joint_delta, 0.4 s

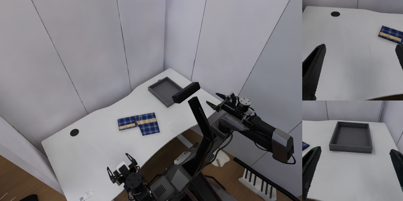R joints 0 0 -2 -1 1 -1, 129 -327 247, 100 3 -8, 3 -100 0, 92. L joints 0 17 -4 -7 -1 -4, 156 326 251, 98 -2 -21, 0 -100 8, 92. Camera -181 390 1019, 52 -41 -75, -63 -78 -2

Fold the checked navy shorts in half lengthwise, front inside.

L508792420417494503500
